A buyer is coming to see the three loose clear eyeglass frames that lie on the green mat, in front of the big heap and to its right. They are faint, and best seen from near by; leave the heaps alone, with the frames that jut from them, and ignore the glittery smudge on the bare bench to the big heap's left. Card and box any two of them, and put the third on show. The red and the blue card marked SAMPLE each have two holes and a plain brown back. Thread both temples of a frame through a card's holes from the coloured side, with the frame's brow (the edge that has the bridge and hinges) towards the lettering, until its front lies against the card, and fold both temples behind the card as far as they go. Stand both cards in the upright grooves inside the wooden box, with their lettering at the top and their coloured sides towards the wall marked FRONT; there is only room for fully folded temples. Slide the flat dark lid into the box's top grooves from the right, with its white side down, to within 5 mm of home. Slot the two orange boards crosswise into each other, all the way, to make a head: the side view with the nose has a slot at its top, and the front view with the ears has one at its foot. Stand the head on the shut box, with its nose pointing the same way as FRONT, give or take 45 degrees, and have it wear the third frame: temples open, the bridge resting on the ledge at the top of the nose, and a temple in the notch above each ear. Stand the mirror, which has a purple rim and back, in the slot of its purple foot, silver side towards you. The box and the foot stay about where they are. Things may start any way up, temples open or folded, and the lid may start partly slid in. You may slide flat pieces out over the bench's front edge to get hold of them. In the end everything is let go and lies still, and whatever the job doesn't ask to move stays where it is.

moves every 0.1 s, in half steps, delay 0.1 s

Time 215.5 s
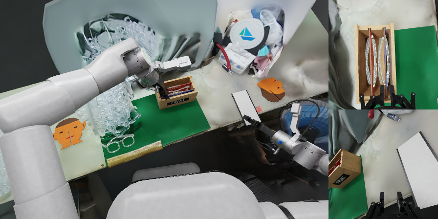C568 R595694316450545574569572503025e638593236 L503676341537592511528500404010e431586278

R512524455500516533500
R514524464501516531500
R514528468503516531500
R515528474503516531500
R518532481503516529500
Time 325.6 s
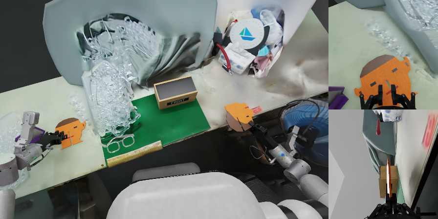C568 R596695313440500580500600500004e629632213 L385694298508577563599500487016e399640181

hold
hold
L500504510500500500540
L502508521500500500540
L501508529500500500540
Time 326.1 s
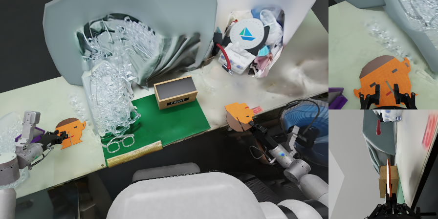C568 R596695313440500580500600500004e629632213 L385695300508577563599500487046e398641182

L503508529500500500522
L503508529500500500511
L503508529
L501508531
L499506520
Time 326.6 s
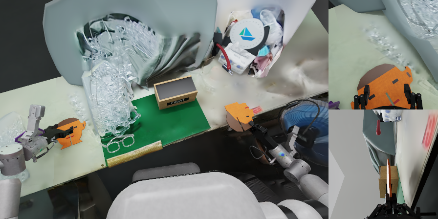C568 R596695313440500580500600500004e629632213 L386697307509577563599499487068e397642189

L501506518
L500508524
L501508529
L501508529
L501508529
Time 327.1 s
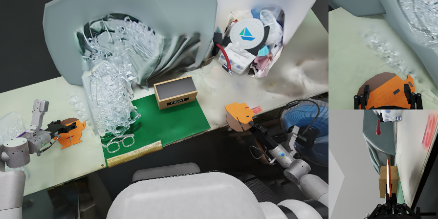C568 R596695313440500580500600500004e629632213 L387699313509577563599499487068e396644194

L501508529
L503510531
L502506521
L502512514
L500522514
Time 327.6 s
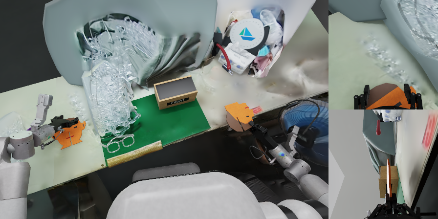C568 R596695313440500580500600500004e629632213 L388701319509577563599500487068e396646200

L501528516
L501526516
L500516512
L499514504
L498516502
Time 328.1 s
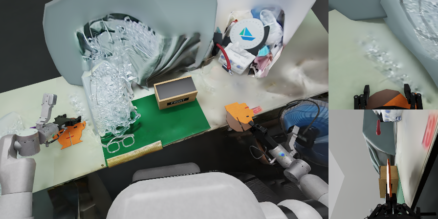C568 R596695313440500580500600500004e629632213 L388706322509577563599500487068e397648203

L499516496
L499512494
L494506487500496500500
L489504480
L490504474500494500500
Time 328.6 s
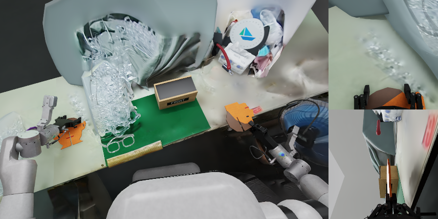C568 R596695313440500580500600500004e629632213 L387708320508577564599500488068e398649201

L487502471500490500500
L489504472500490500500
L491504472500490500500
L491504470498490500500e507498473
L491504470498490498500e507498473
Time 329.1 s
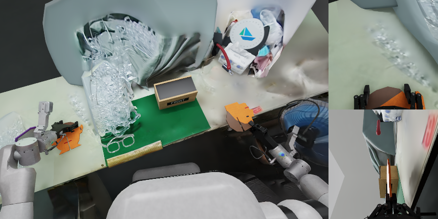C568 R596695313440500580500600500004e629632213 L384708314502577564600500497068e400649195

L489504472498492500500
L489504472500490500500
L491502470500490500500
L491504468500488500500
L493504472500490500500
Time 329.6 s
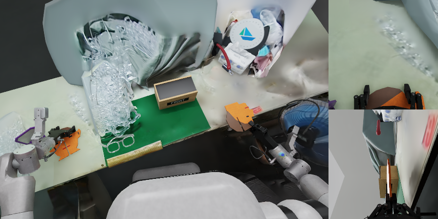C568 R596695313440500580500600500004e629632213 L381708307496576564600500506068e402650189

L495504473498490498500
L493502470498490500500
L491502468500490500500
L495504471500490500500
L495504471500490500500
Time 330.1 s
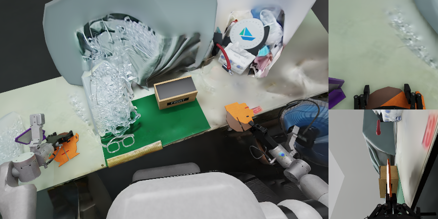C568 R596695313440500580500600500004e629632213 L380708300491577564599500514068e407651183

L495502471500490498500
L494502466498490498500
L495504471498490500500
L497502473500490500500
L497502469500490500500e515494474
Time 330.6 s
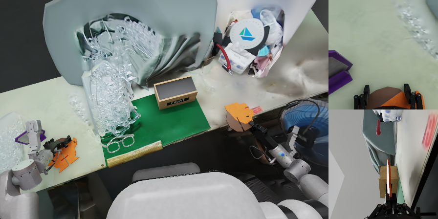C568 R596695313440500580500600500004e629632213 L379708294486577563597500522068e411652178

L496502467500488500500e515492472
L495504471498490500500
L499504471500492500500
L497502469500490500500
L498504465498488500500
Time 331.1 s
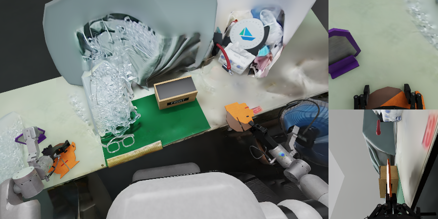C568 R596695313440500580500600500004e629632213 L378708287480577561595500531068e416652173

L499502469500490500500
L501502470500490500500
L500502467500490500500
L500502467500490498500e518492477
L499502471498490500500e514490480
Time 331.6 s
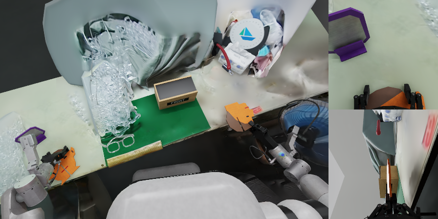C568 R596695313440500580500600500004e629632213 L378708280475576560592499539068e423653168

L499502469498490500500
L503502470500490500500
L502502466500488500500
L503502470500490500500
L503502470500490500500
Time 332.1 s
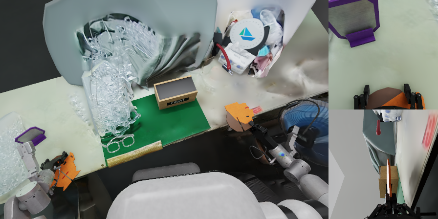C568 R596695313440500580500600500004e629632213 L378708273470577557588500547068e428652163

L501502470500490500500
L503502472498492500500e515490482
L502502476498492500500e511488484
L502502476500492500500
L500490488
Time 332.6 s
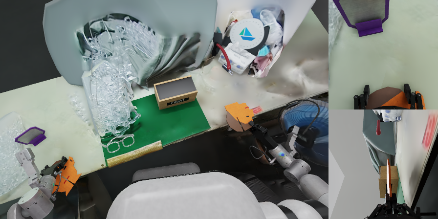C568 R596695313440500580500600500004e629632213 L379708267466577555585500553068e432651160

L498480498
L495470505
L495480505
L499482494500506502460
L503482482500512500460e477452472
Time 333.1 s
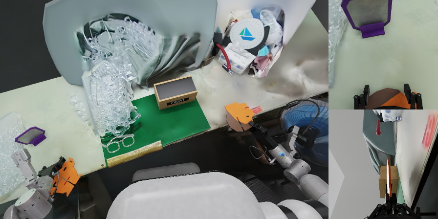C568 R596695313440500580500600500004e629632213 L379704267467577555585499553058e433649159

L502482476500514500469e476440463
L501484472498514502488
L501490480498510502500
L502492478498512502500
L506490475498516502500
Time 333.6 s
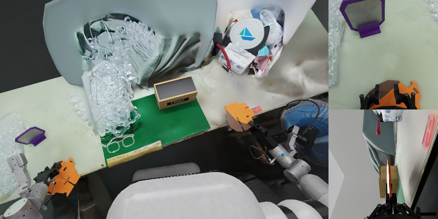C568 R596695313440500580500600500004e629632213 L380700263474576559590499543028e429638152

L504490468498516502500
L504492468498516502500
L501494472498512502500
L501496474498512500500
L502494474500514500500
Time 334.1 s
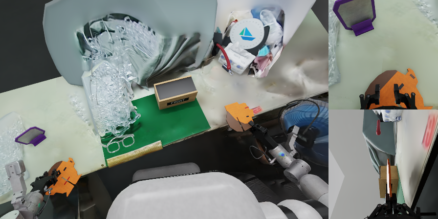C568 R596695313440500580500600500004e629632213 L382697257482576562595499530028e429628148

L501494472498512502500
L501496474498510502500e514488490
L500496478498510502500e517500493
L499494482500508500500
L498494487500506500500
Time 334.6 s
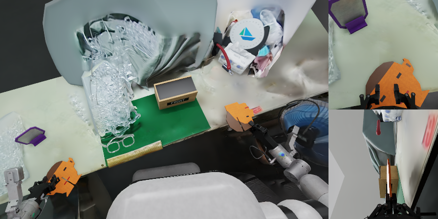C568 R596695313440500580500600500004e629632213 L383696252488577563598500519028e431624145

L499498484500506500500
L500498486500506500500e519512497
L499498484498506500500e521518498
L497494491500504500500
L496496489500504502500
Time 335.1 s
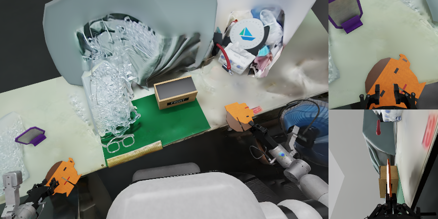C568 R596695313440500580500600500004e629632213 L384695249492577563599499514028e434624145

L500498488500504500500
L500498486500504500500e516512499
L498498486500506500500e518518499
L498496489
L498496489500504500500
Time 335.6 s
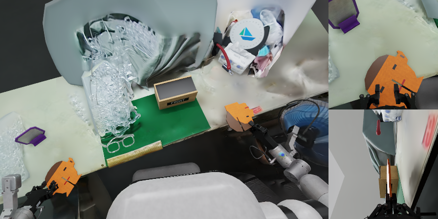C568 R596695313440500580500600500004e629632213 L385694247495577564600499509028e436625144

L500498490500506500500
L498498487500506502500e510510500
L500498488498506502500e514516502
L497496495
L496498497
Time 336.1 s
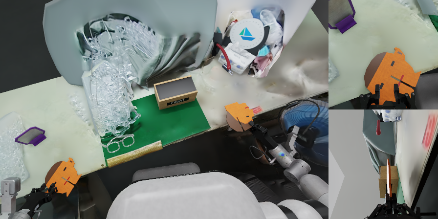C568 R596695313440500580500600500004e629632213 L385693245498577564600500504028e438627144

hold
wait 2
L499504494510490490500
L498506489518482479500
L496510485521480473500
L496508487521480475500
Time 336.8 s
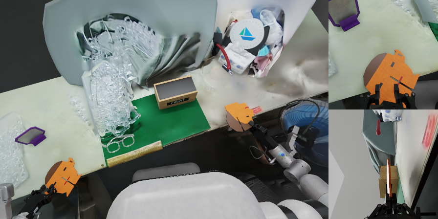C568 R596695313440500580500600500004e629632213 L385694243500570571598487512028e442630145

L496510487519478475500
L498508489521480475500
L498508487521480475500
L498510487521480473500
L498510487521480473500
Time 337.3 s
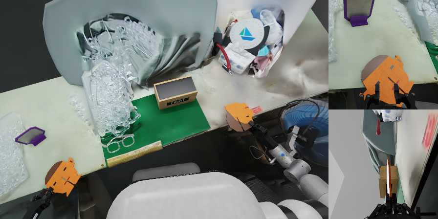C568 R596695313440500580500600500004e629632213 L385695240501556583589462524028e449636146

L498510487521478475500
L498510487521478475500
L500510488521480473500
L498510487521480473500
L498510487521480473500
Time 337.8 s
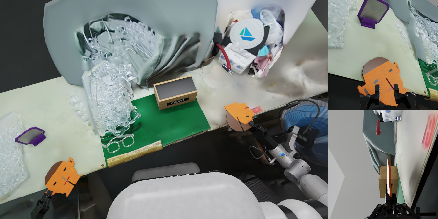C568 R596695313440500580500600500004e629632213 L384697237496539592573438530028e454641149

L500508488521480475500e510504504
L500508488521480475500e508500501
L501516484517482473500
L500514486519480473500
L500510488521480475500
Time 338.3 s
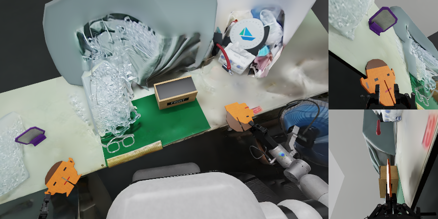C568 R596695313440500580500600500004e629632213 L383698234487524596551418527028e458644151

L500510488521480473500e510502504
L498510487521480473500e504498499
L502514486517482474500
L500512486519482475500
L500512488521480473500
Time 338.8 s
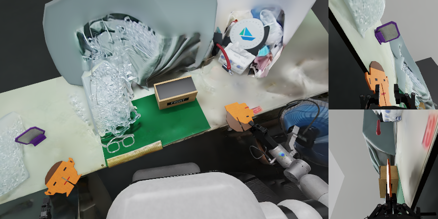C568 R596695313440500580500600500004e629632213 L383700231474510596526405517028e461646152

L500510488521480473500e506498499
L500510488521480475500e501492494
L504524490517484474500
L499530494517484474500
L495528507511490484500
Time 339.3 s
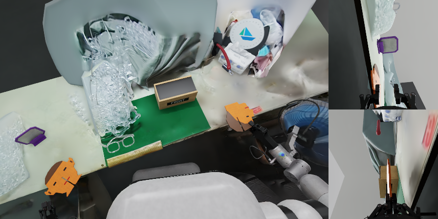C568 R596695313440500580500600500004e629632213 L382703228458500591502400501028e463647154

L493524517503496494500e470504499
L490520523e459498493
L496526524
L492524521
L495512515
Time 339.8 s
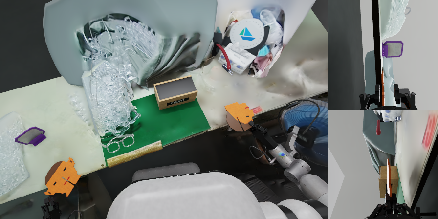C568 R596695313440500580500600500004e629632213 L380708232457500590500400500028e458649155

L493504517e474496496
L490502523e468496495
L491504529
L495500519
L496498513
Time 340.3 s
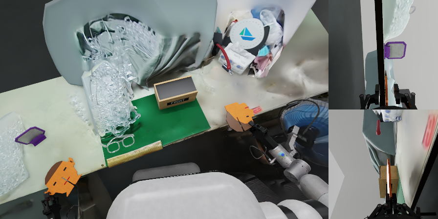C568 R596695313440500580500600500004e629632213 L378709237457500590500400500028e454650155

L499500506500500500473
L499500504502500500473e487496496
L499500504500500500484e487494496
hold
hold
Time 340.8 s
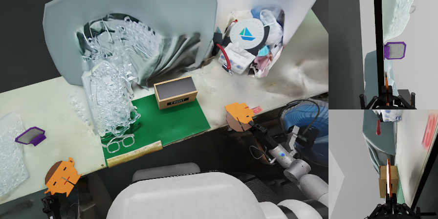C568 R596695313440500580500600500004e629632213 L378709238456500590500400500004e453650155

hold
L501488496
L503476492
L504470489
L504478490
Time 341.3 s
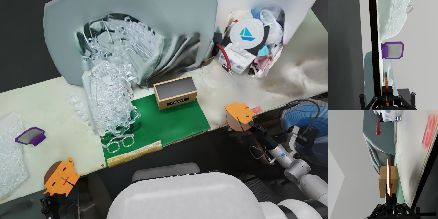C568 R596695313440500580500600500004e629632213 L378705237457500590500400500004e453647153

L501478492e489474482
L503474494e487470480
L507472497
L505472497
L501470496
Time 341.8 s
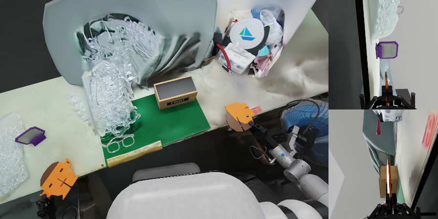C568 R596695313440500580500600500004e629632213 L378699236457500590500400500004e453641149

L501472494e493470484
L501470494e489468482
L504482499
L504494501
hold
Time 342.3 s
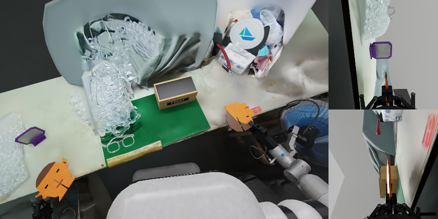C568 R596695313440500580500600500004e629632213 L379693235457500590500400500004e452637147

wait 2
L511488528508506501498e495510505
L546446599525518506498e487534518
L594380681550534515498e475562538
L640310719573548523498e463584559
L594366636550532515498e474558542
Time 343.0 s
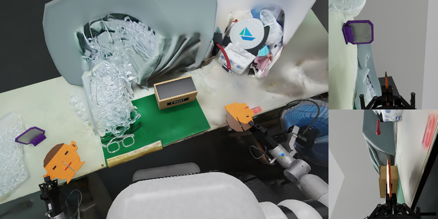C568 R596695313440500580500600500004e629632213 L396673264478469593506405470004e449645152

L607340610554530517498e473558550
L650284603570538526498e466566567
L612330570556530518498e472550554
L597352527550526517498e475542552
L608350509551526519498e474538554
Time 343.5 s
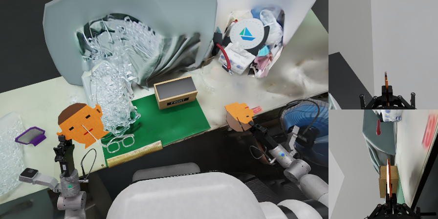C568 R596695313440500580500600500004e629632213 L423635283508430571507429430004e442658164

L589368499546522516498e478532547
L538446494519508505498e490514523
L507488497
hold
hold
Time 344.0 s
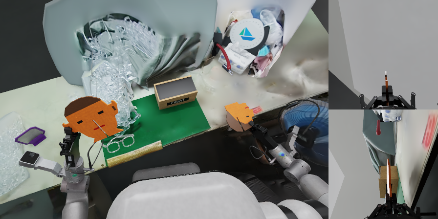C568 R596695313440500580500600500004e629632213 L434618283519419555504444417004e439662171

hold
L505498505502502502498e495502505
L518490513503504505498e487508516
L538482527505508507498e476514530
L558472541506512511498e463518546
L577460546509514518498e453520563
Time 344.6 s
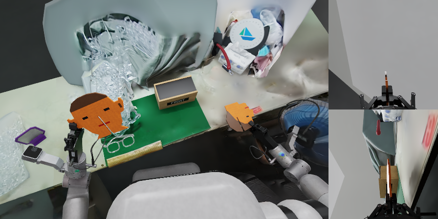C568 R596695313440500580500600500004e629632213 L441616288525419553503446416004e434664177

L593452549512516522498e442518577
L606446545516518527498e434512590
L617446541517518533498e428504599
L620452535518514538498e425490605
L621458529519510542498e422476608
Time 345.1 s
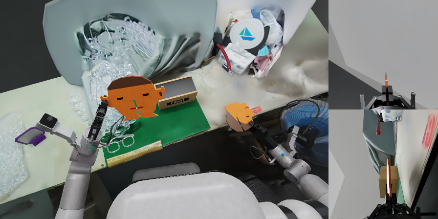C568 R596695313440500580500600500004e629632213 L467604299552424539504457410004e419664197

L618466523521506544498e421460606
L606476519522502547498e422444600
L591488516522498548498e425430591
L572498519524492549498e430420577
L551504523524486547498e436412564
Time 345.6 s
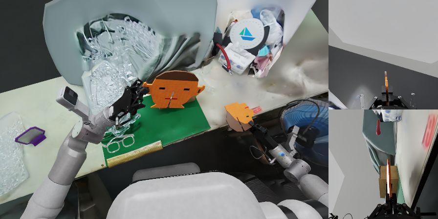C568 R596695313440500580500600500004e629632213 L492600305579445528519479404004e401651219

L530506528525482545498e441406549
L509506530525478541498e448404532
L490500533526476537498e456408519
L476498534523476532498e462416506
L464492532522476526498e470424495
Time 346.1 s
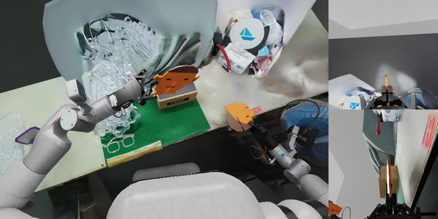C568 R596695313440500580500600500004e629632213 L494602313587467536540508409004e388631227

L460488530521478522498e475434490
L459484525519480518498e482446487
L462484520516484513498e486458485
L469488515510488510498e492470486
L480492511505492507498e495482491
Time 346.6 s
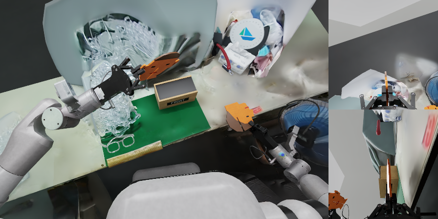C568 R596695313440500580500600500004e629632213 L485599319585473545551527419004e384618225

L491494507e499492496
hold
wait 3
R498500502e500500502
R487498504502496498498e499504504
R470498507505492495498e499508508
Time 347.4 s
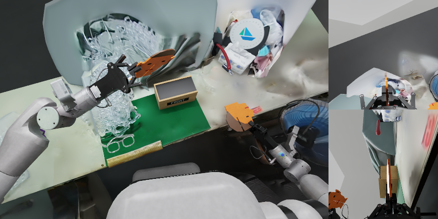C568 R595695313439500579501600501004e628632214 L484598320585474546552528420004e383616224

R453494512510488492498e496512511
R439492514512484490498e495516515
R426490518516480489498e492520521
R415486520520478487498e492524525
R404480524525476486498e491526529
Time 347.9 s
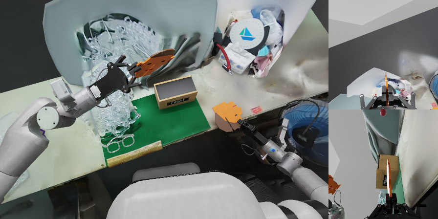C568 R580694315427499569511599513004e627636218 L484598320585474546552528420004e383616224

R396474525529474483498e490526535
R390468524534472480498e487526538
R386464523538470478498e487526542
R382458522542468479498e485526550
R381452520548468478498e484526554
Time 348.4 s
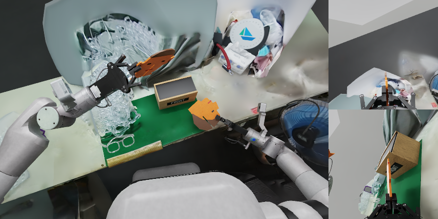C568 R552689319412498547522587545004e624642227 L484598320585474546552528420004e383616224

R381446518555468477498e482522558
R383442516561468476498e481518562
R386436515565468477498e480514568
R388432511569468477498e480510570
R391430507573468478498e479504572
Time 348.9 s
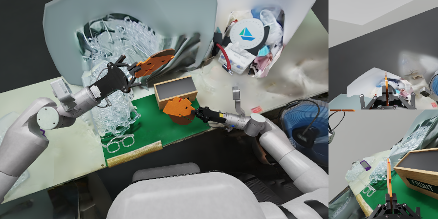C568 R524678321402504519518545588004e620645242 L484598320585474546552528420004e383616224

R398428505577468479498e477498575
R405426500579466479498e477492575
R411426497582468482498e477486575
R416426495584468482498e477480575
R422430491584466482498e477474573
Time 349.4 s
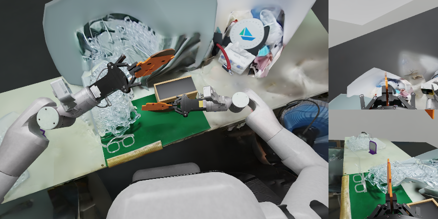C568 R501664319402519497492475596004e615643259 L484598320585474546552528420004e383616224

R429430490584466484498e477468571
R437434489582468486498e478464567
R445438488582468486498e479458563
R451444487580468485498e480454559
R457450489578468485498e480452555
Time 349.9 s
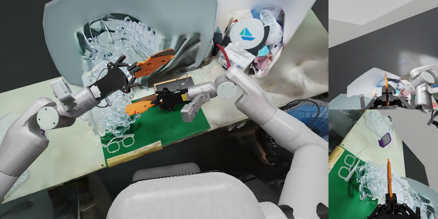C568 R486651317409539491462422550004e610635275 L484598320585474546552528420004e383616224

R465454490573468486498e481450550
R471458491569470486498e482448546
R477462494566472485498e483448540
R480466497562472484498e484450536
R486468502557476486498e487452530
